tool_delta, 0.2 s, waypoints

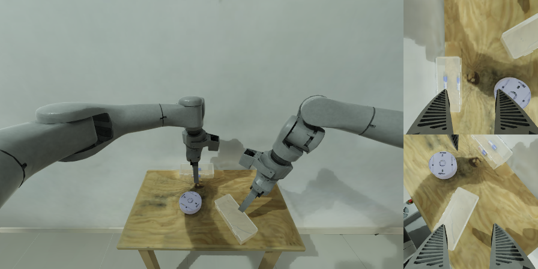R 167 541 396, -21 97 15, 57 0 82, 101. L -31 541 546, 0 99 16, 0 16 -99, 104. Base. Camera 658, -1 54 84, 100 1 0

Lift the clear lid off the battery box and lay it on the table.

R500500500500500500502 L500500500500500500501 B510501500
